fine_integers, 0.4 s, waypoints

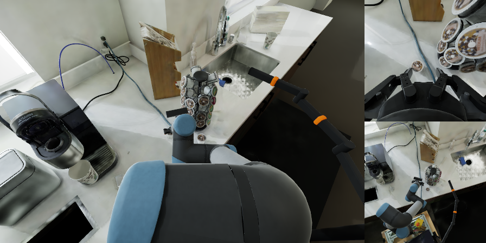R 438 -357 97, 39 -32 -87, -64 -77 0, 68. Camera 151 1 817, 33 -47 -82, -81 -58 0
43844,-35697,9685,27080,-9797,7261,6797

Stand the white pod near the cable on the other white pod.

30573,-39505,9150,27101,-9794,7166,6780
